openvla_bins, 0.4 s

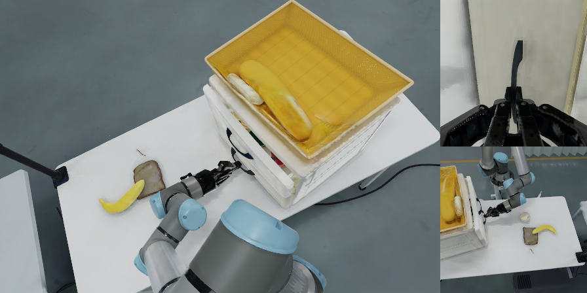R 57 66 1012, 80 -37 47, 18 -59 -78, 8. Camera 1053, -15 -39 -91

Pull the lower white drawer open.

84 160 121 128 128 128 0
